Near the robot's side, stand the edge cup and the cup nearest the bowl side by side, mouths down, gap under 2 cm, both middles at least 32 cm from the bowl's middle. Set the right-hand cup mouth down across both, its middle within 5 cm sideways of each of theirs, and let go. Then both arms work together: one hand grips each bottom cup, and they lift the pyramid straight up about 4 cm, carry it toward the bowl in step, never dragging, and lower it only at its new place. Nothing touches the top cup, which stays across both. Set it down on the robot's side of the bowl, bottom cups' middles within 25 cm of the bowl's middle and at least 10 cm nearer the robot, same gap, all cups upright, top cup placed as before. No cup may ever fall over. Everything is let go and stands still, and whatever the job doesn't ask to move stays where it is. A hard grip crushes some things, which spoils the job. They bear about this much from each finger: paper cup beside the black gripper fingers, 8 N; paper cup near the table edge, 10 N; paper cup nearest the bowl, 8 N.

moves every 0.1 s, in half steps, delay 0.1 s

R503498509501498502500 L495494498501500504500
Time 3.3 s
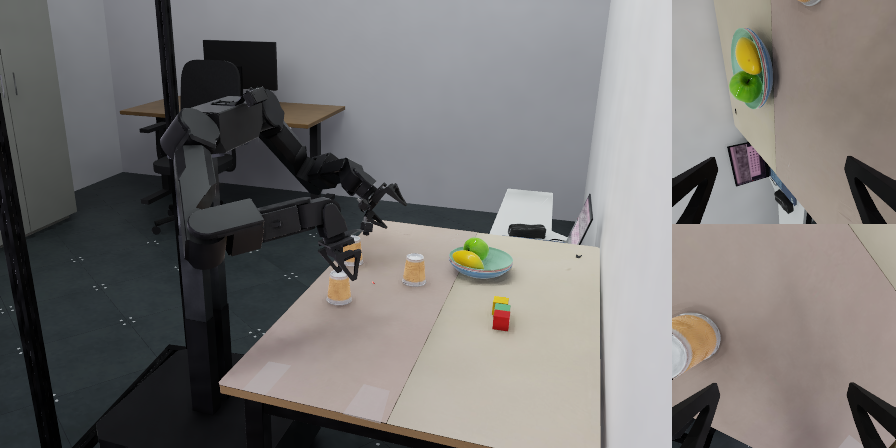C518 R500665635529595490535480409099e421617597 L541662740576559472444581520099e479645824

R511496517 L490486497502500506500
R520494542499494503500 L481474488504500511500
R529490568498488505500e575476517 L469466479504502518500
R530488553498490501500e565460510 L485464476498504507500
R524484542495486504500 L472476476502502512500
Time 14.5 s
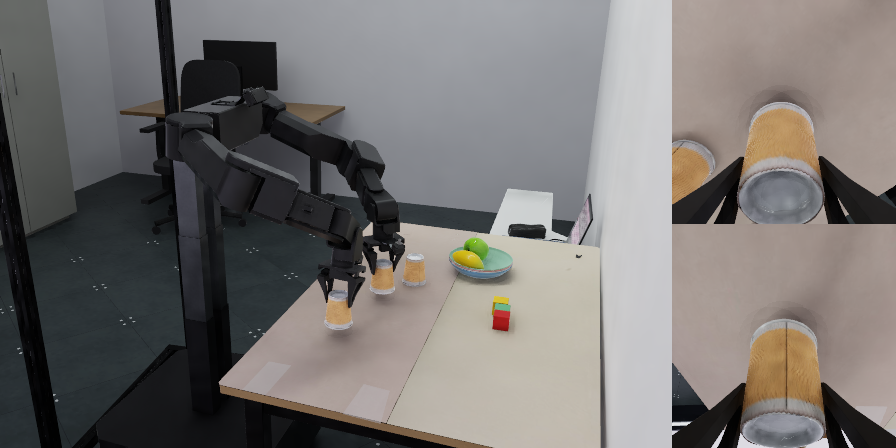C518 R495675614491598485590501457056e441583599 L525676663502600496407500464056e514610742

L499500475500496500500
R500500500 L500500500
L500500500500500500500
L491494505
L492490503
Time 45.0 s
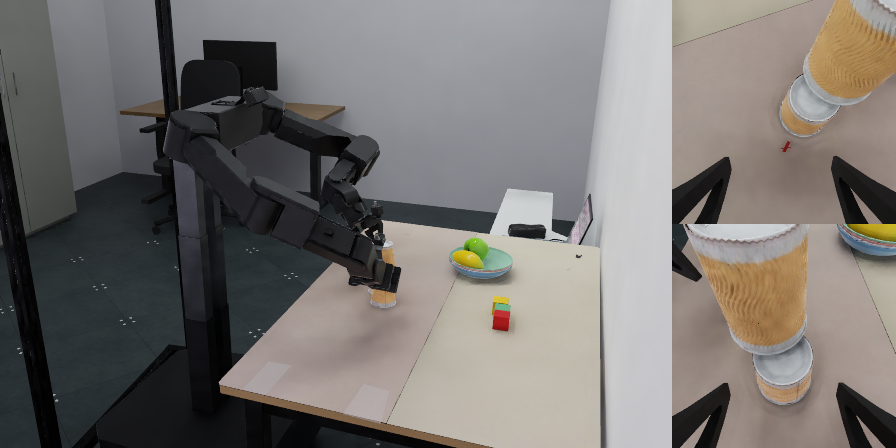C518 R523677651530560574593501463083e453600608 L519673690544579457431499428078e518614775

L495512468488508485500e506480464
L493512469489510487500e505480462
L495510474489508487500e504482464
L501506478489504487500e505482466
L499504479489504487500e502482465
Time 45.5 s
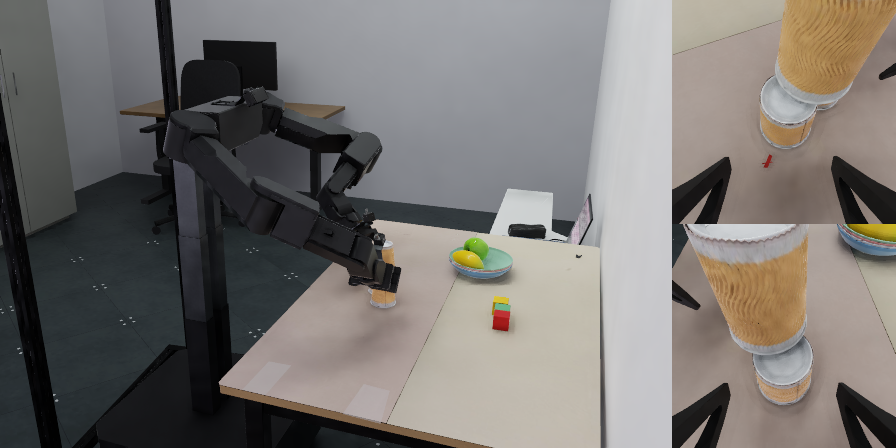C518 R523677651530560574593501463083e453600608 L517678686549569446427498431078e519610769

L499502481489504487500e503482467
L503500486491502486500e502484470
L507498489493500488500e500484472
L504496488494502489500e501486474
L503494486495502491500e500486477
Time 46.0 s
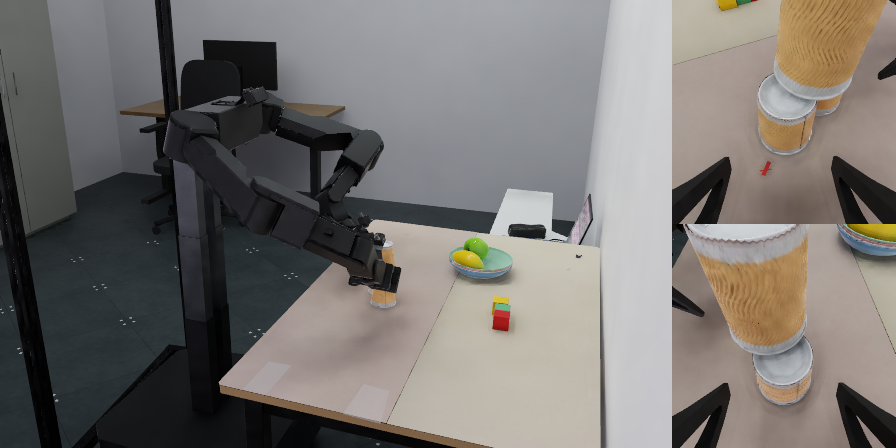C518 R523677651530560574593501463083e453600608 L517680685554560441427499431078e519608765

L504494488495502493500e501488480
L503492486495502493500e500490483
L504492488e499492485
L501492485
L503490484
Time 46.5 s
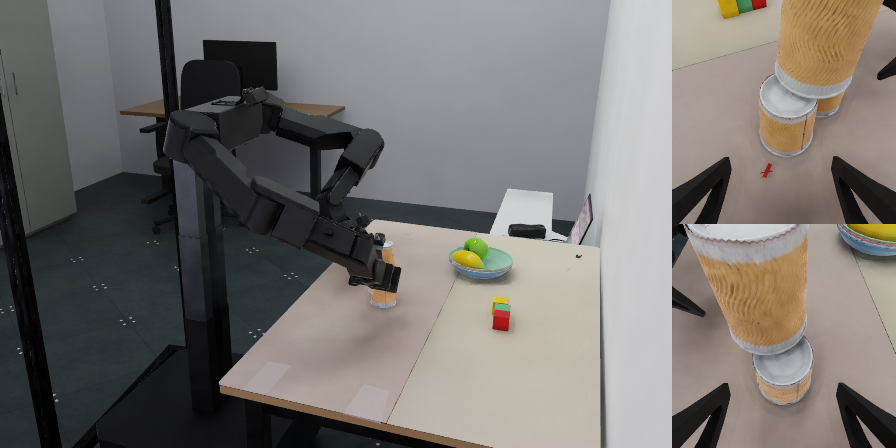C518 R523677651530560574593501463083e453600608 L517680686556557440427499431078e520607763

L503490484
L503494490
hold
hold
hold
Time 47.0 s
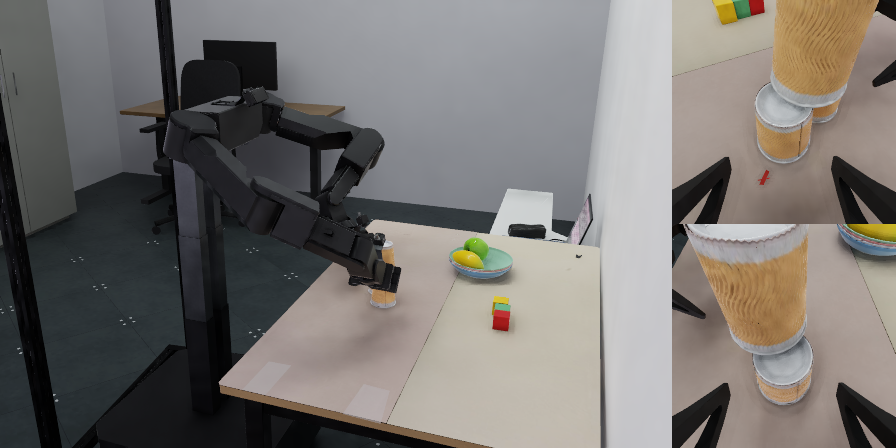C518 R523677651530560574593501463083e453601609 L518679684556556439427500432078e519606761

hold
R501510508 L507508485
R502520518 L516518473
R503526525 L522522468
R504524522 L521524477e493526492
R507518514 L520522484e494530500
R505510502 L508522497501496504500
